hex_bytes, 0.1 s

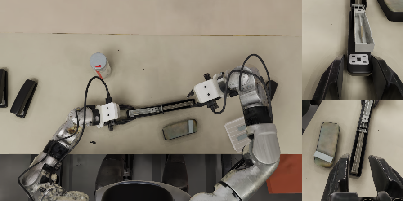R 144 748 125, -63 74 -24, -38 -3 92, 24. L -35 847 94, 90 42 14, 16 -1 -99, 29. Camera 855, 3 99 16, 100 -3 0

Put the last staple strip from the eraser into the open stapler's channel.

81E7E77F588A7BB73CB76800800800800800800FFF
